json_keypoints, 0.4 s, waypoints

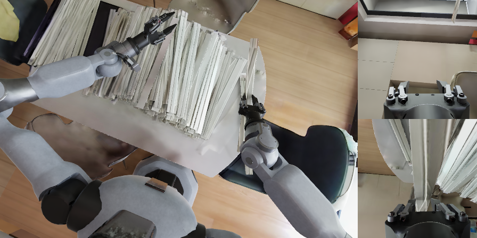R 542 -202 272, 79 16 -59, -19 98 1, 33. L 679 173 375, 83 -55 6, -1 -11 -99, 59. Camera 215 -31 1001, 18 7 -98, 37 -93 0
{"right": {"points": [446.9, -221.0, 343.4, 546.8, -228.1, 272.3, 536.8, -176.2, 272.7]}, "left": {"points": [579.0, 239.7, 367.9, 678.5, 169.0, 335.2, 679.0, 177.7, 414.0]}}

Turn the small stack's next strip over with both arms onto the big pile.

{"right": {"points": [499.4, -127.6, 438.3, 599.2, -137.8, 369.6, 595.3, -98.5, 369.4]}, "left": {"points": [594.1, 170.5, 343.8, 693.3, 92.9, 356.4, 693.5, 144.8, 417.8]}}
